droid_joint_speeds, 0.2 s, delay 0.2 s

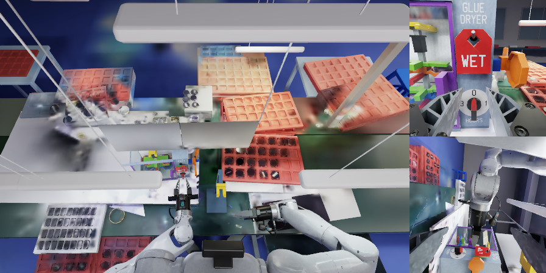R joints -49 -14 1 -102 -77 -35 -62, 226 -99 220, -8 100 0, -9 -1 100, 82. L joints 105 -48 -46 -124 -22 -5 60, 388 155 206, 99 10 -9, 10 -99 1, 31. Camera 30 56 1284, 49 0 -87, 1 -100 1

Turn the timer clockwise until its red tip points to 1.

[0.00, 0.00, 0.00, 0.00, 0.00, 0.00, 0.00, 0.00, -0.04, -0.08, 0.00, 0.10, -0.13, 0.09, -0.02, 0.64]
